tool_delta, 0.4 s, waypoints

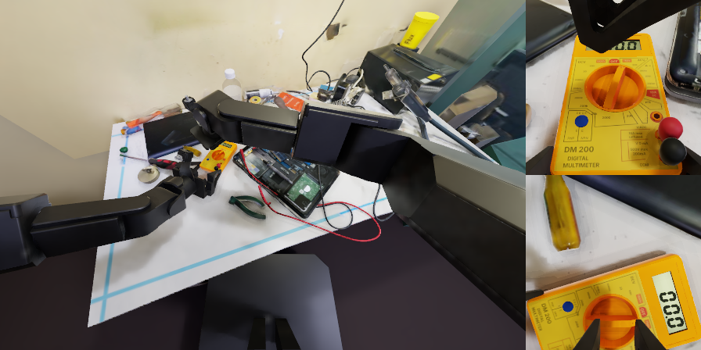R -154 396 344, -28 93 25, 67 0 74, 20. L -175 447 283, 37 43 82, 91 0 -41, 73. Base. Camera 470, -1 86 50, 100 1 0

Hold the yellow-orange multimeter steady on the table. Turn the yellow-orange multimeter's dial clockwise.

R500505497500500500501 L500500500500500500490 B500500500
